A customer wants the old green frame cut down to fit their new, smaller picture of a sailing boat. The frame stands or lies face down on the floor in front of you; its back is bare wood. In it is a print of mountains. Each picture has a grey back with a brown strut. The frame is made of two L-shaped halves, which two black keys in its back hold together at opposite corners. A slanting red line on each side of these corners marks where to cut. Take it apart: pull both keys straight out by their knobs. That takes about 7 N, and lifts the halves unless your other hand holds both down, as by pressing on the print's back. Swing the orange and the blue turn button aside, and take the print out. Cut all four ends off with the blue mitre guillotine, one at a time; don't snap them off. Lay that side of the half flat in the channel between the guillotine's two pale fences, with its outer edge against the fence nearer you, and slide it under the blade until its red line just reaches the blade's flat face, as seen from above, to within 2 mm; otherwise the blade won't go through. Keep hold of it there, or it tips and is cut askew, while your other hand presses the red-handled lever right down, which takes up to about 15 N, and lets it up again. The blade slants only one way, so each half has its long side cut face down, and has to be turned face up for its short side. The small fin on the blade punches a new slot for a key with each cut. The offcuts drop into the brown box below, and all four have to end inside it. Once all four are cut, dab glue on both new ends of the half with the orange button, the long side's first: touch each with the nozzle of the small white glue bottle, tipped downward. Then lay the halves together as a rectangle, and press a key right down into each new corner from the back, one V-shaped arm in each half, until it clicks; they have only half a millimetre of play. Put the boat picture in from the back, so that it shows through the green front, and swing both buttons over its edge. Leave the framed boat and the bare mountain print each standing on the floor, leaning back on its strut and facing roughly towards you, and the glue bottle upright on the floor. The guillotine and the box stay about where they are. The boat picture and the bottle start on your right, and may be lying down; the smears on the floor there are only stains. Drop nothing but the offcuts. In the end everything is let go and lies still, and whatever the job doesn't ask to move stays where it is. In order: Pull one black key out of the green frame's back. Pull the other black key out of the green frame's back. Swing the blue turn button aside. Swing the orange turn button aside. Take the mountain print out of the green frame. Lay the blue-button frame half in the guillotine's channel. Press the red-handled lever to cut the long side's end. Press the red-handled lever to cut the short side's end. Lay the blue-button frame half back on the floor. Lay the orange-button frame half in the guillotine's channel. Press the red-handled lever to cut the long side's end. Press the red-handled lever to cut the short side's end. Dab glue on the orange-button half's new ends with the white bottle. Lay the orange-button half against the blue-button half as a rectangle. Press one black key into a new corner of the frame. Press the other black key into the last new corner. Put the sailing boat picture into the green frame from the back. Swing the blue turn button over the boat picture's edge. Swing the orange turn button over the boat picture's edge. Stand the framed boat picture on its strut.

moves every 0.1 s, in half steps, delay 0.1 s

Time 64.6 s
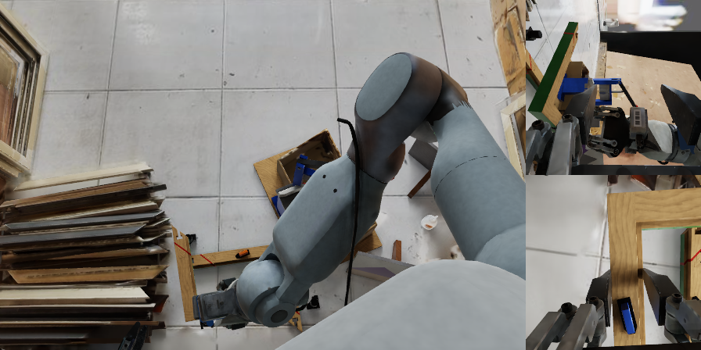C569 R480768287469595505480488597030e552643338 L449743278536497593498400498060e435670155

R490444556498490499490 L517520534
R489446561497490498490e487404525 L519522535499498502500
R488450558492488497490e478396521 L521524539
R486458554497488498490 L520518531
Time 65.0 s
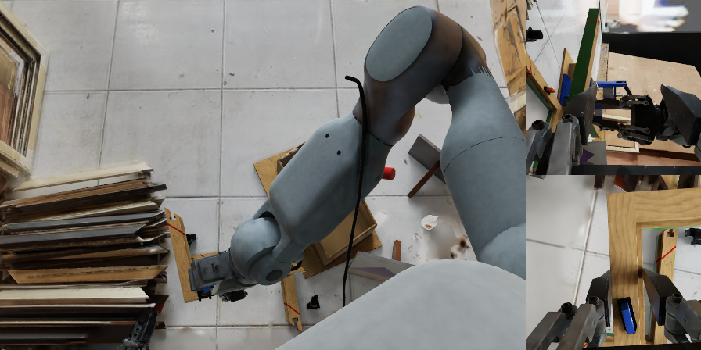C569 R478758297472596497472494596030e553628342 L454747286535497594498400498060e438675159

R490470552498490496490 L517518532
R493478541495492497490 L517522532
R488480548497494498490e483448500 L517520532
R492486531e477458498 L507512517
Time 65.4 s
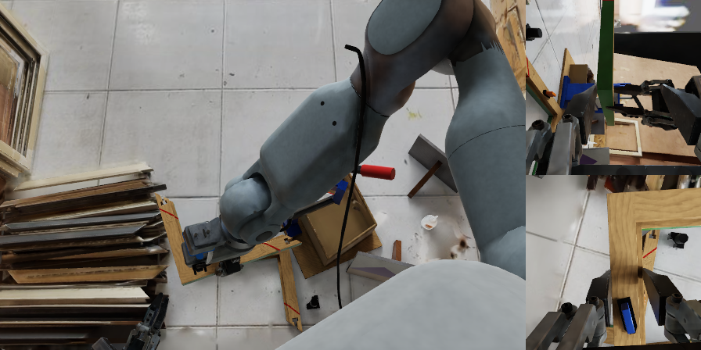C569 R477753305474596492466499594030e551617344 L457750292535497594498400498060e441679163

R495494528502496501490 L507510515
R498498520500496500490 L510512514
R495498524500496500490 L511512515
R494496523 L508512513
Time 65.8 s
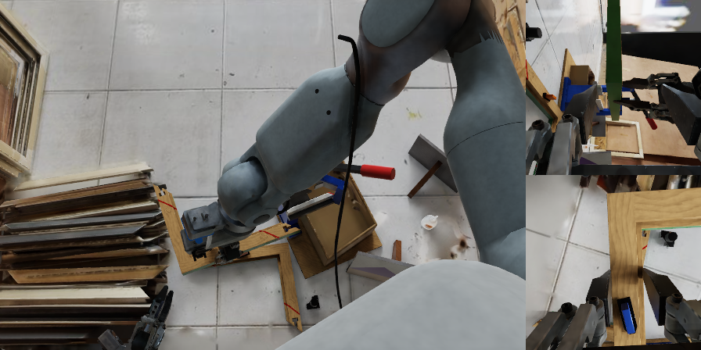C569 R477753310475596491464499593030e549613343 L458751295535497594498400498060e442682166

R496498519500496500490 L506510512
R496498517e487484498 L506508512
R493496520e487484498 L506508512500498500500
R494496515500498500490 L507508510
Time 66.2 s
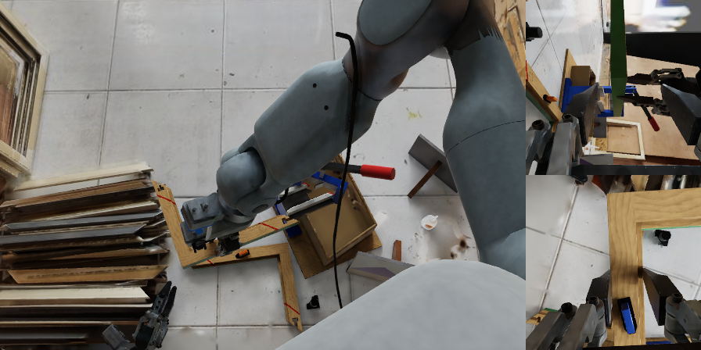C569 R477753313475596490462499593030e548611343 L459752297535497594498400497060e443683167

R496498509 L505508503
R495498504 L502504501
R496496502
R494496501
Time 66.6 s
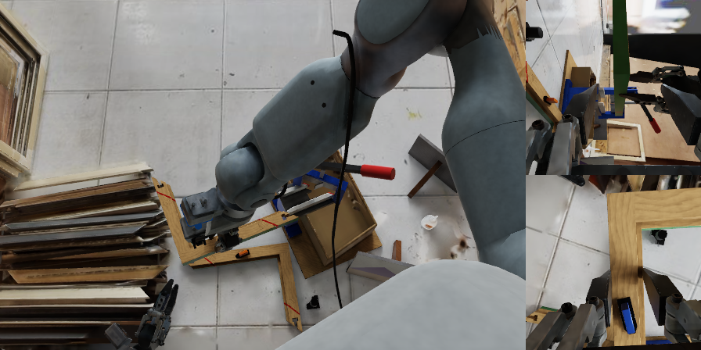C569 R477752314475596490462500592030e547610343 L460753298534497594498400498060e444684169

R497498500
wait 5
L510502524500500500483
L516504546500502500483
L512500538500502500487
L506504529
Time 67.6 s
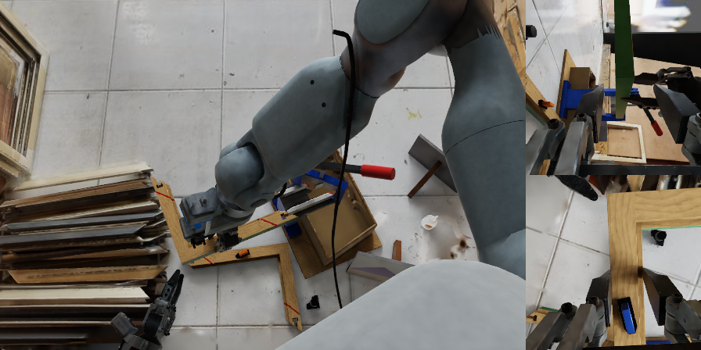C569 R476752314475596490462500592030e547610343 L463753304535497594498400497044e445686172

L509506529
L511502532
L507504522
L506504516
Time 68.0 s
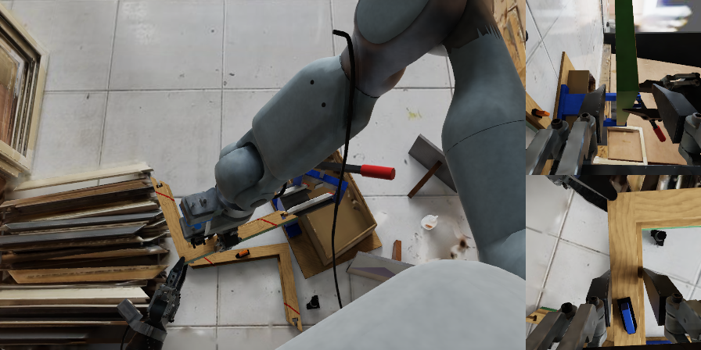C569 R476752314475596490462500592030e547610343 L465754310535497594498400498043e446688175

L504504515
L504502515
L504502512
L505504511
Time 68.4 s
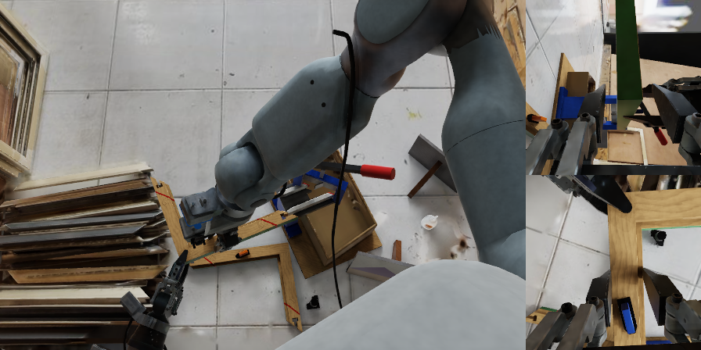C569 R476752314475596490462500592030e547610343 L466754313535497594498400498043e447689177

L504504512
L503504510
L499502504500500500460
L498504499500500500460
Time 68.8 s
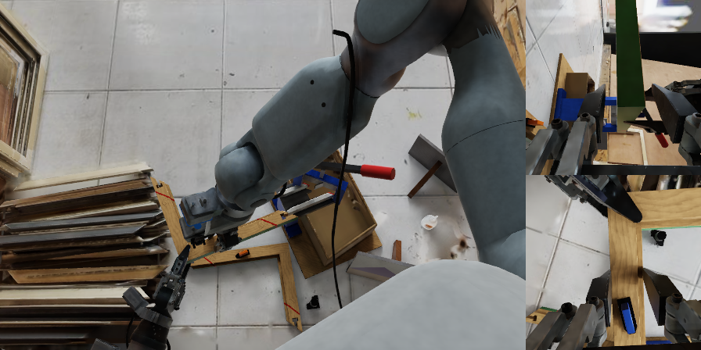C569 R476752314475596490462500592030e547610343 L467754315535497594498400498032e447690179

L498502499500500500469
L498502499500500500481
L498502499500500500481
L498502499500500500481
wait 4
R500500500500500500515
R500500500500500500515
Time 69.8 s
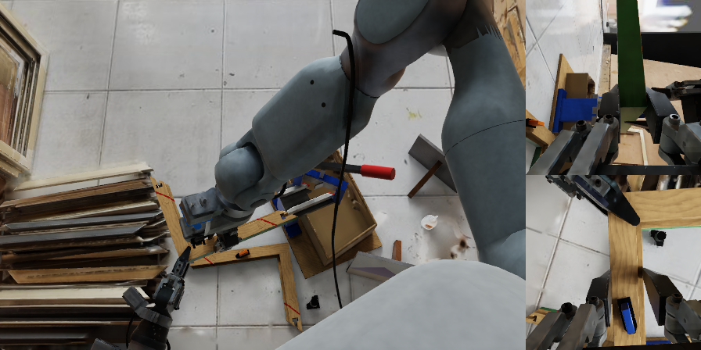C569 R476752314475596490462499592030e547610343 L466754315535497594498400498020e447690179

R500500500500500500513
R500500500500500500505 L502496501
L502496501
L502496501
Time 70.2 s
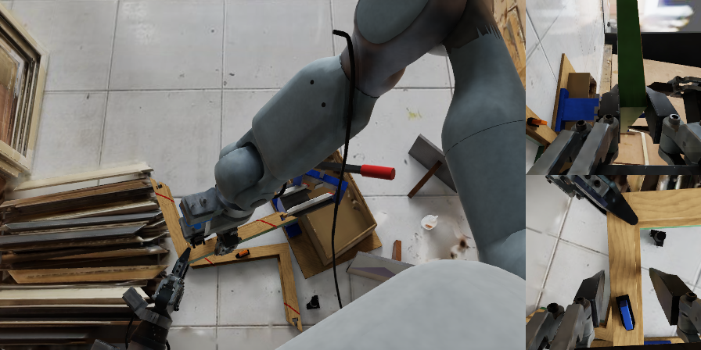C569 R476752314475596490462499592044e548608343 L466755314535498594499400498020e447690179

L502496501
R500472500 L502496501
R500444500
R515434510500506507460
R534440514499512512460
R549446517496516512468
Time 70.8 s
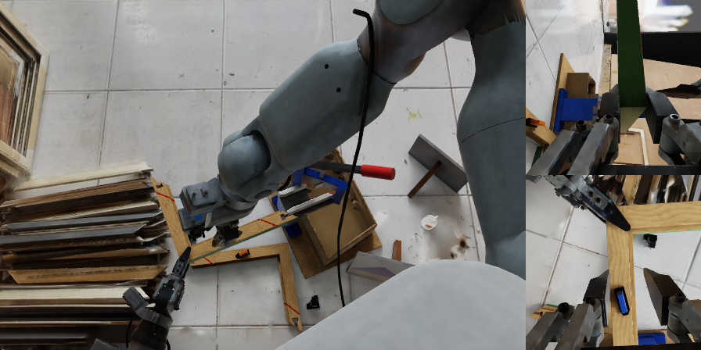C569 R479741317470595492466497594013e557602344 L466754314535497593498400498020e447690179

R551448514495516514488
R554452521496514512500
R556454518496514512500
R532472510497508508500
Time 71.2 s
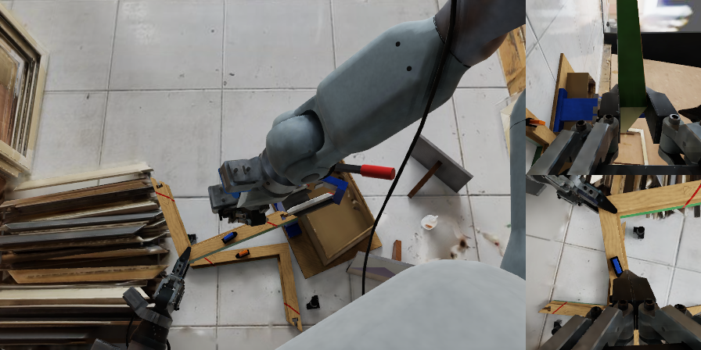C569 R488730321460591493476497597000e576596343 L466754314535497594498400498020e447690179

R535474510495508507500
R543460516495510511500
R554454524495514514500
R533472509497508508500e573500476
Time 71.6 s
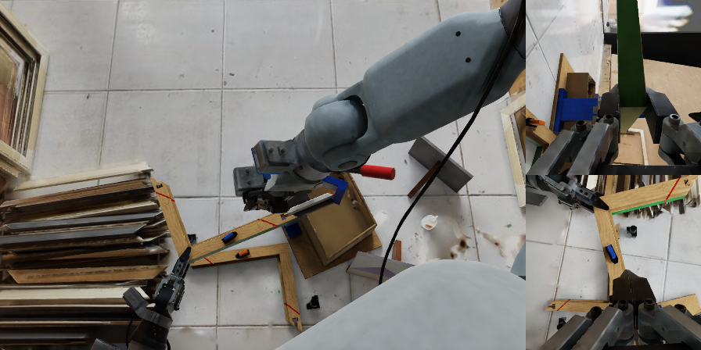C569 R496722324453588493482498598000e592593339 L466754314535497594498400498020e447690179

R533472509495508507500e575502470
R540458513495510511500
R553452523494514513500
R532472510495508507500
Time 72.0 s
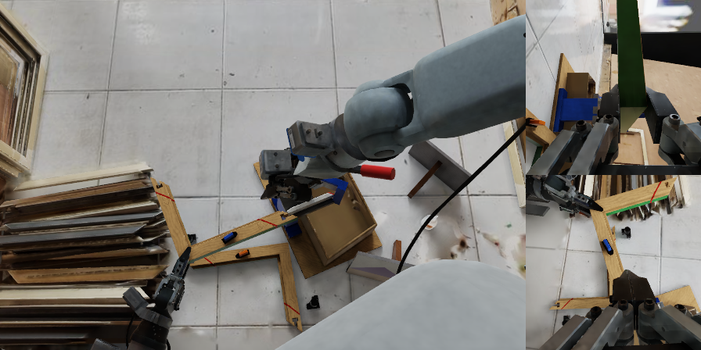C569 R503716326447585493488500599000e608592332 L466754314535497594498400498020e447690179

R532474513495508507500 L505504511
R544464514494510508500 L512510521
R543470516495512507500 L512510521
R540472513497510508500e585548425 L511510523
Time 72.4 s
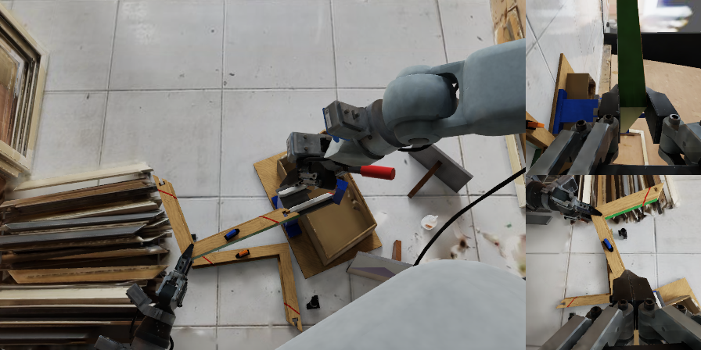C569 R510709329443582494494503600000e624595320 L468755317535497594498400498020e448691181

R548470515496512509500e596576402 L512514528
R555472519494516508500 L517514534
R556476518495516507500 L517516534
R555484519498518506500 L517518532
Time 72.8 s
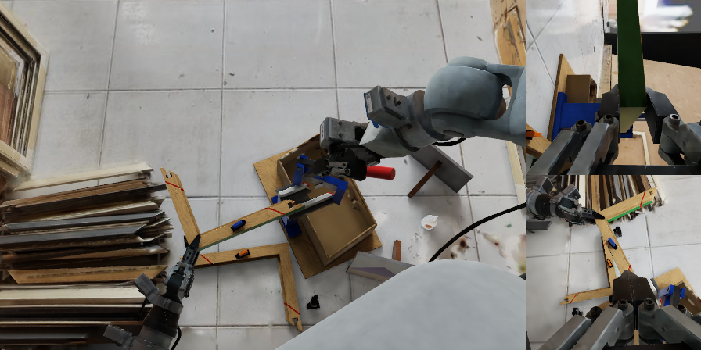C569 R523704332439579497503506600000e642612298 L471758323535497594498400498020e451693187

R554486521500518507500e534568397 L517516532
R561494518499516504500e523522419 L508508520
R568504519502516501500 L501502508
R568510519502518501500
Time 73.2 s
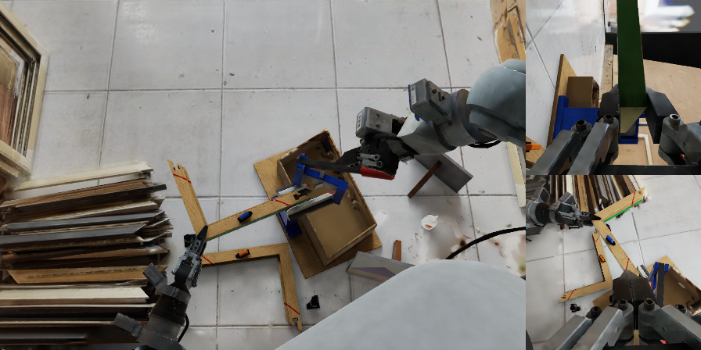C569 R535702337436577505514505599000e649625278 L474760327535497594498400498020e452694192

R564512516502518501500e512496435
R566516517503518500500e511482446
R567520516501518498500
R563520515501516498500
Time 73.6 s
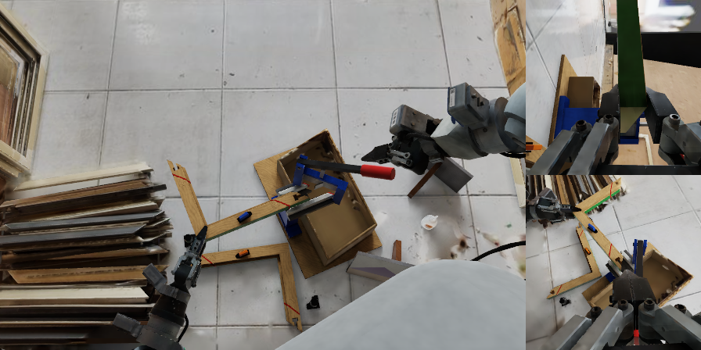C569 R548705340437577514526503597000e651626265 L474760327535497594498400498020e452694192

R552516513503512500500
R542514510503510500500e504482473
R527510504500506500500e504476491
R522508503501506498500
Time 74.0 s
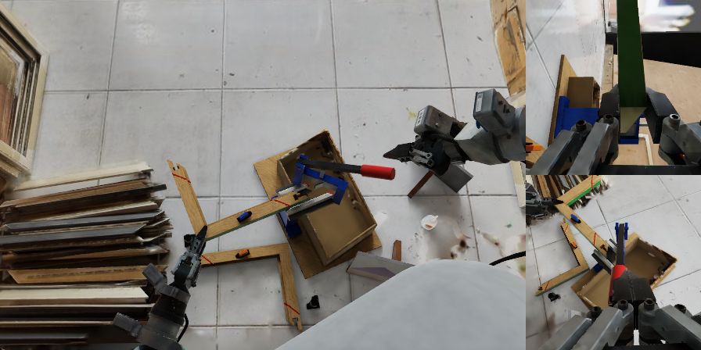C569 R556707342438576520532501595000e652625258 L474760327535497594498400498020e452694192

R521508505501506498500
R520508502
R519508504500504500500
R519508504500506500500 Le487496501
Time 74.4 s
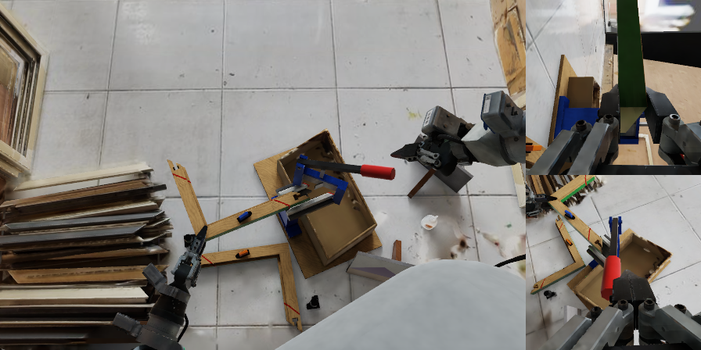C569 R559708343439576522535500594000e652623256 L474760327535497594498400498020e452694192

R519508501e503484492 Le487496501
R516508502500504500500e503482495
R516506502
R510504500
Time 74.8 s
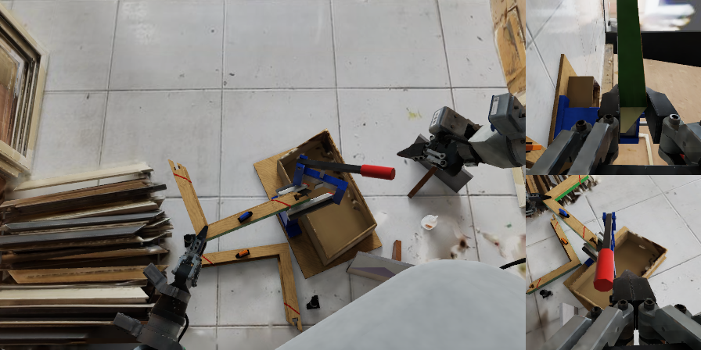C569 R562709344440576524537500593000e652622255 L474760327535497593498400498020e451694192

R506504499
R503504500
R502504497
R502502497
hold
R501502498
hold
R501502498
R501502498
R501502498
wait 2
L507506505500498500490
L512512511
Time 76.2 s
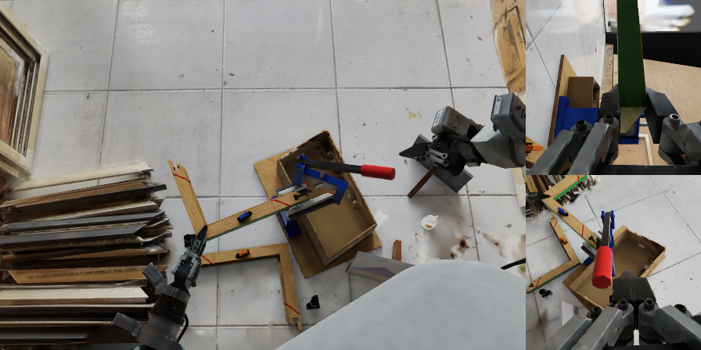C569 R562709344440576524537500593000e652622255 L473760327535497594499400498020e451694193

L528518515
L536520518
L543518518
L546512518
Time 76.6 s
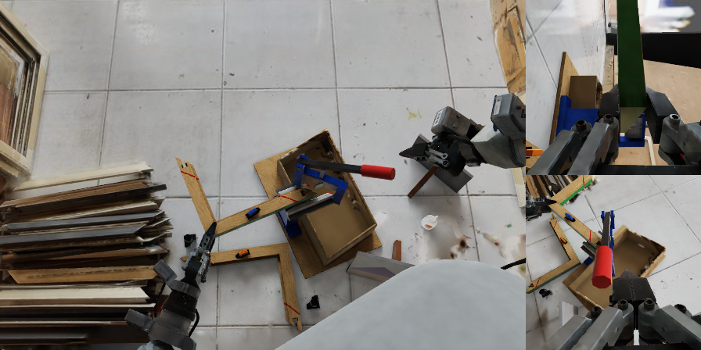C569 R562709344440576524537500593000e652622255 L480763331534497594498400498020e455696197

L546506518
L545504520
L530502514
L525500510
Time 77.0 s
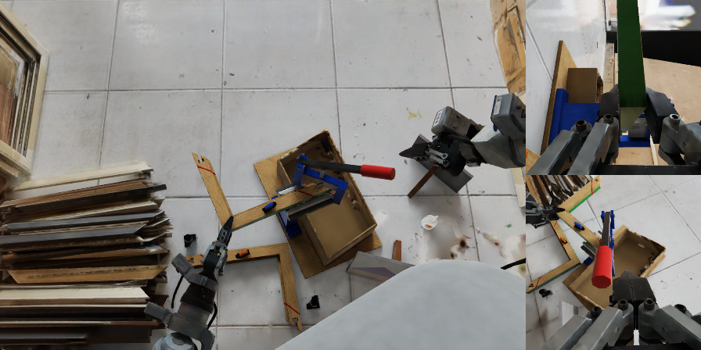C569 R562709344440576524538500593000e652622255 L487764334534497594498400497020e459697200

L523502509
L526502511e496500512
L521502508e492500511
L517502504
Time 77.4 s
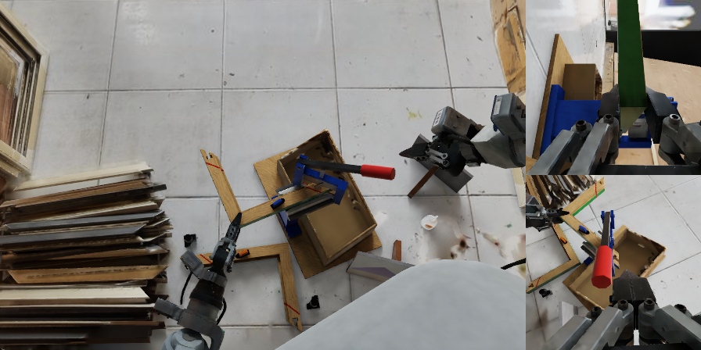C569 R562709344440576524538500593000e652622255 L492764336534497594498400498020e460697202

L514502505
L515502506
L517502507
L511504505
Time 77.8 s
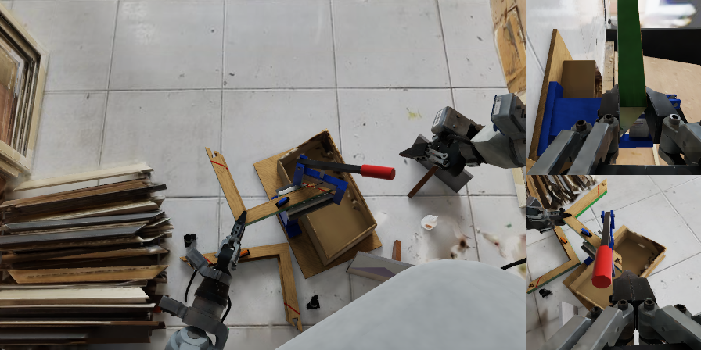C569 R562709344440576524538500593000e652622255 L494764337534497594498400498020e460697203

L508504503
L504506501e486498510
L504504501e486498510
hold
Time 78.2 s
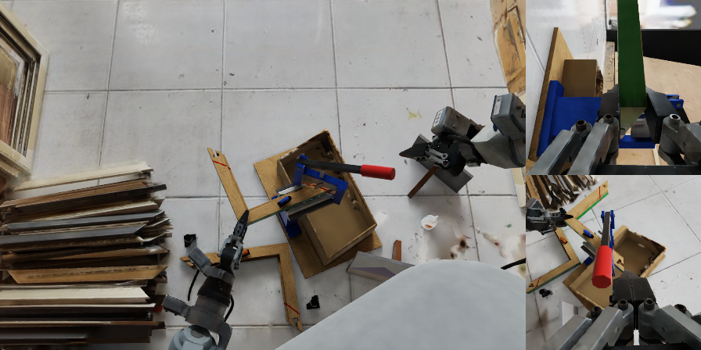C569 R562709344440576524538500593000e652622255 L495765337534497594498400498020e459697205

hold
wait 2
R484510491
R467518484
R453518477500500500500
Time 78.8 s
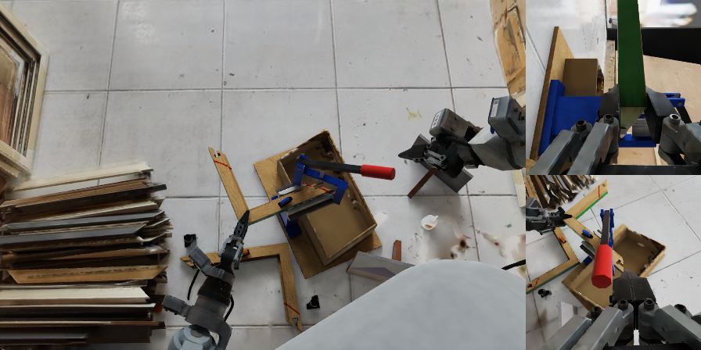C569 R560712342440577525538500592000e652622256 L495765337534497594498400498020e459697205

R452516478
R473524483e501490523
R494534491e503486524
R519550491
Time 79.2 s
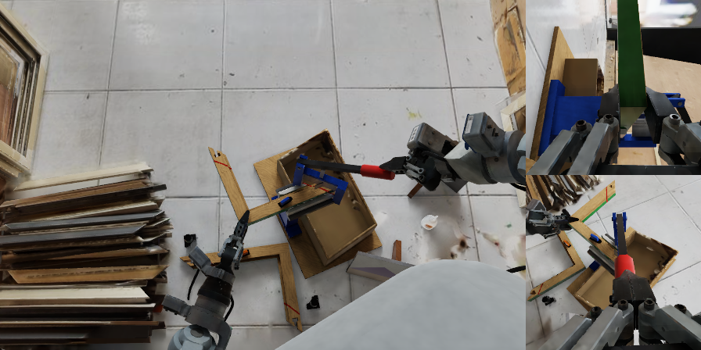C569 R554715340440576525538500592000e652622259 L495765337534497594498400498020e459697205

R526560487
R528566488
R524566490
R519564494e498492545
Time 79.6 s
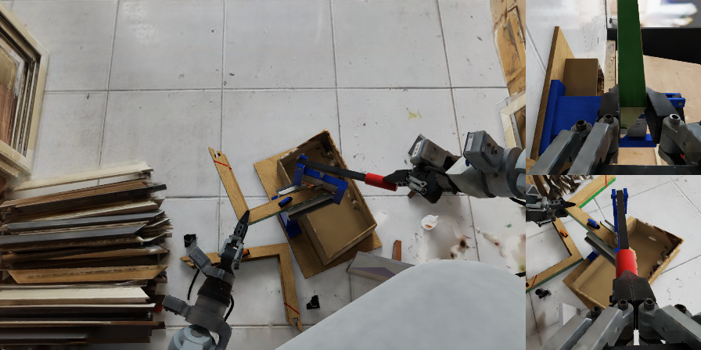C569 R558727338439575525538500593000e652621264 L495765337534498594498400498020e459697205

R520566492e497490549
R513542495
R508534496
R502530501
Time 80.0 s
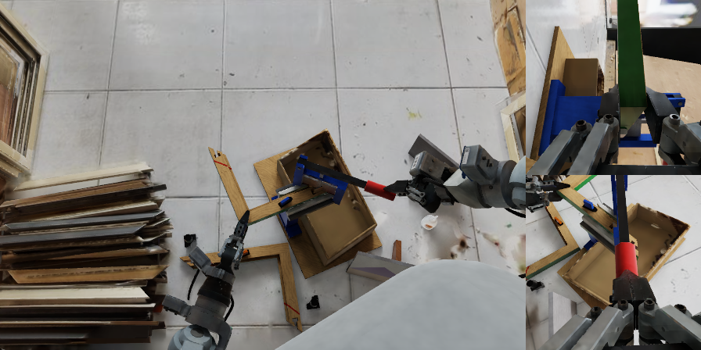C569 R560737337440576525538500592000e652620271 L495765337534497594498400498020e459697205

R502528501
R502522501
R500518500
R500516500
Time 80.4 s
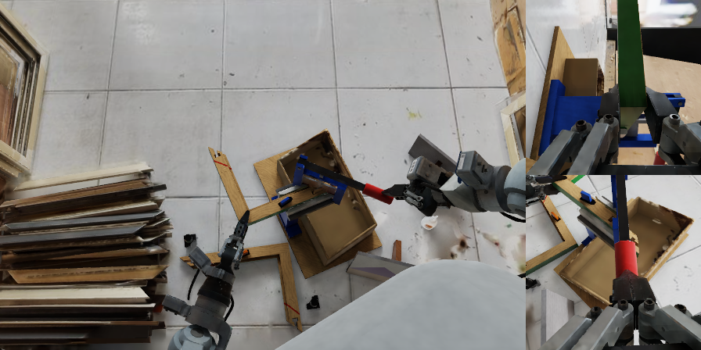C569 R560741337440576525538500592000e651621275 L495765337534497594498400498020e459697205

R500514500e495498521
R499514502e497498522
R499516502
R499512502
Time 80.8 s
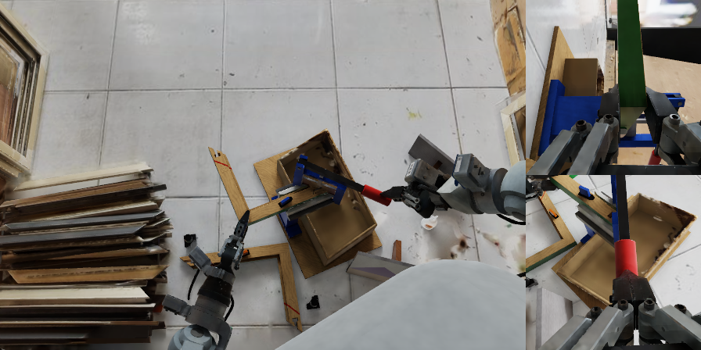C569 R560744337440576525538500592000e650621277 L495765337534497594498400498020e459697205

R500506500
R500502500
R502500501
hold
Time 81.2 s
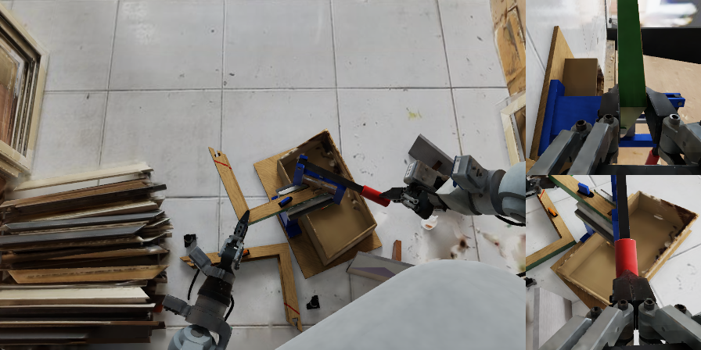C569 R560745337440576525538500592000e650621277 L495765337534497594498400498020e459697205

R502458501
R502416501
R485394507
R476392510
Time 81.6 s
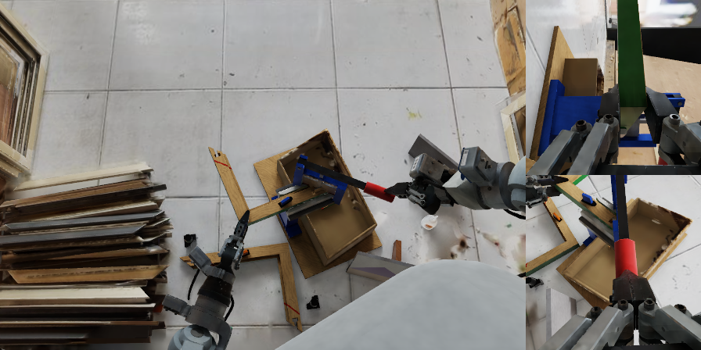C569 R561733337441577524539501592000e652618271 L495765337534497594498400498020e459697205

R460394518e505478472
R451396521e501478491
R482420519
R517440514
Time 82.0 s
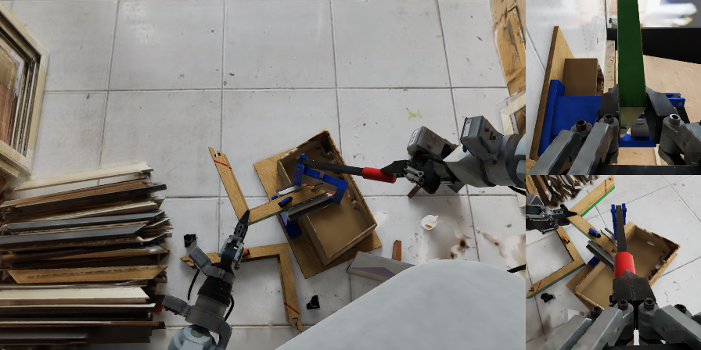C569 R554714340440576524538501593000e653615264 L495765337534497594498400498020e459697205

R533470516
R523486516
R518494513
R516496512
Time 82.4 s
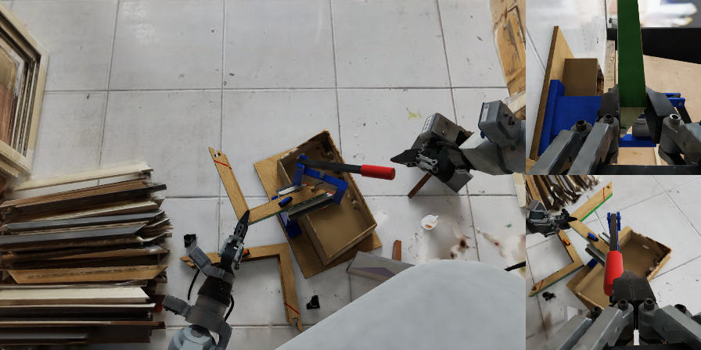C569 R559710342440576524538501592000e653614260 L495765337534497594498400498020e459697205

R515496510
R516496509
R515494510
R509496509
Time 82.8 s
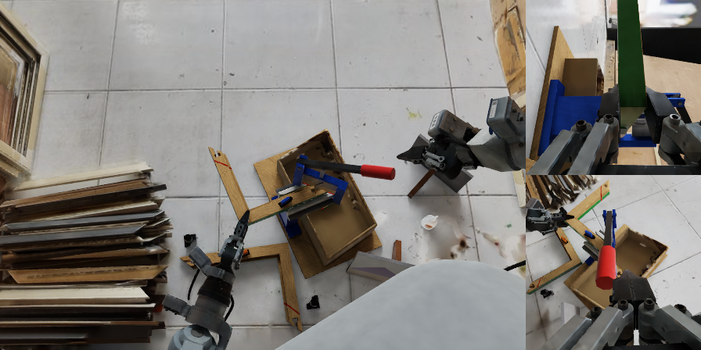C569 R562710343440576524538501592000e653614260 L495765337534497594498400498020e459697205

R504496505e500490503
Re500490503
hold
R498496503
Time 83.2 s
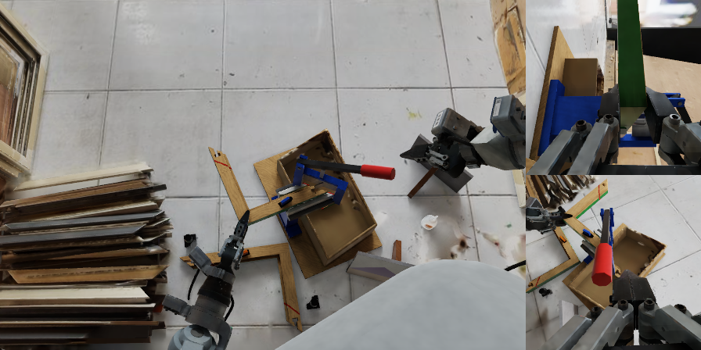C569 R563710343441577524539500592000e653613260 L495765337534497594498400498020e459697205

R498496503
hold
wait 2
L474496489
L447494477
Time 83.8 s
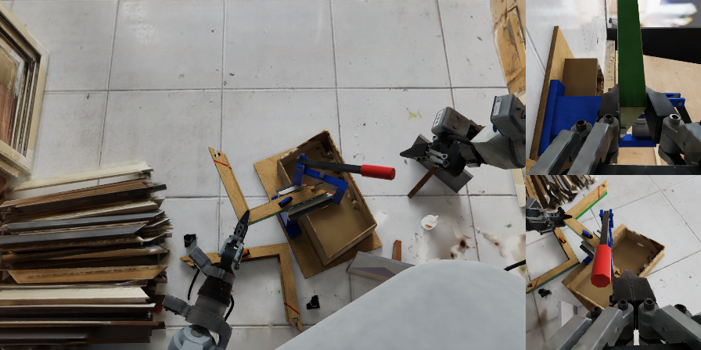C569 R562710344440576525538500592000e653613260 L494764337535497594498400498020e457697204

L436486472
L444476475
L462446478493496503490
L471428479485494504490
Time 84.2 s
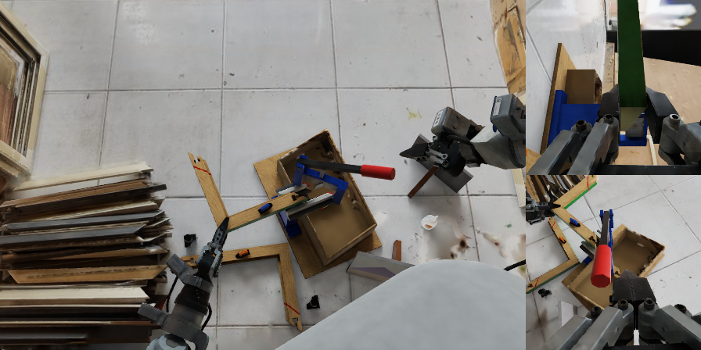C569 R562709344440576525538500592000e653613260 L482761331533502594500400502020e450693194

L482404480486496502490
L483396483488496504490
L479400481487496505490
L481402479487498505490
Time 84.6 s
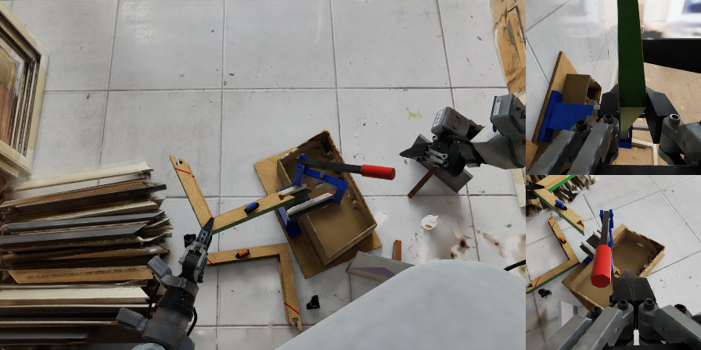C569 R562709344440576525538500592000e653613260 L476746326530516594504401515020e441687178

L491434491508508545490
L500468500529518584490e479488495
L506496499531522595490e483494507
L500500500529520594490
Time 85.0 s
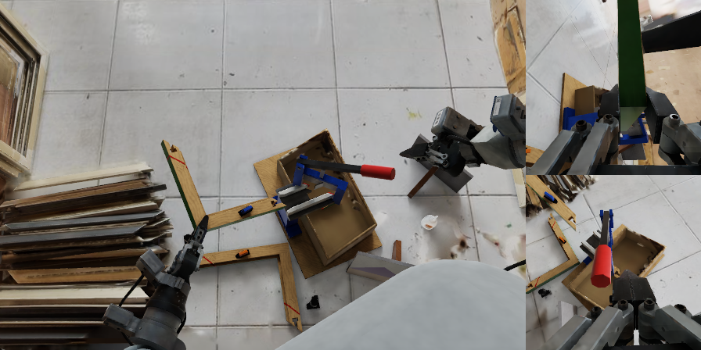C569 R562709344440576525538500592000e653613260 L475738325531518593552415500020e435682173

L499498502531522595490
L502496501532522596490
L499498502531522595490
L499500502531522595490
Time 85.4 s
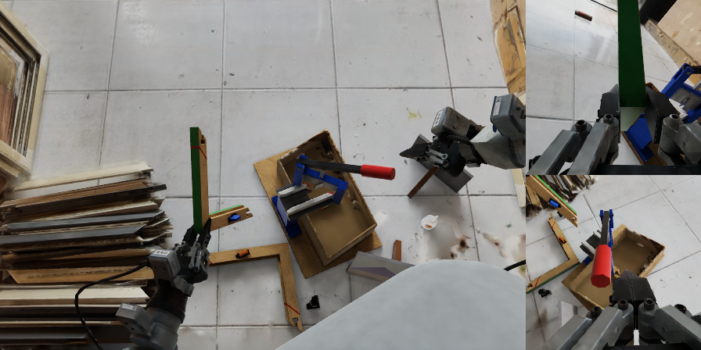C569 R562709344440576525538500592000e653613260 L474738325532520592593474473020e429680176

L496496502532520596490e488494506
L499498502532520596490e492496504
L497500500530520592490
L499498502531522595490
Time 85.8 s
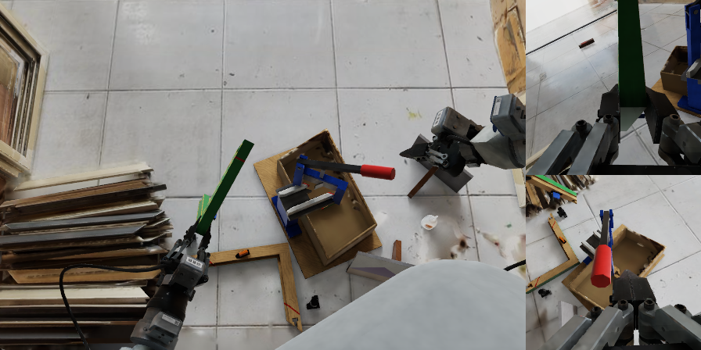C569 R562709344440576525538500592000e653613260 L474737325532522592579548461020e426678178

L496496502532520596490
L500496500532520596490
L500496500531522595490
L502494501531522595490
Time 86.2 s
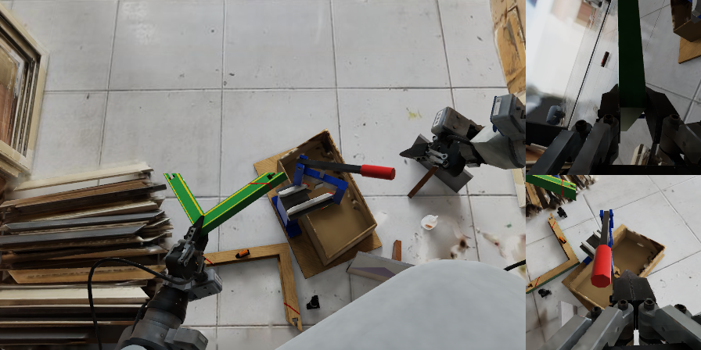C569 R562709344440576525538500592000e653613260 L474737325530524592517594470020e422677181

L507516510525514552490e510514517
L518540513515508506490e537538524
L511564513512502494490
L506570512512502496490
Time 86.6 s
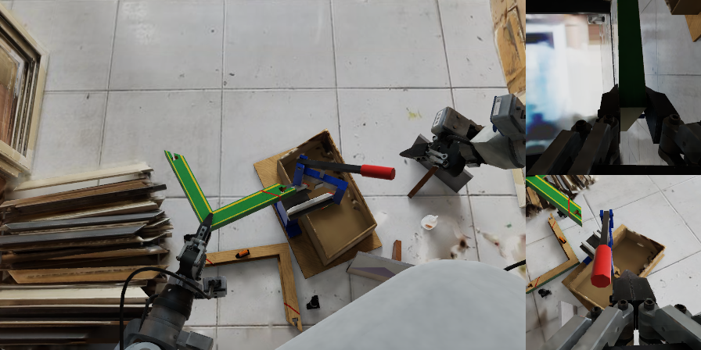C569 R562709344440576525538500592000e653613260 L477741328533516593496599485020e425680187

L511564513510502497490
L505556511508502499490
L504542508508502499490
L498530503
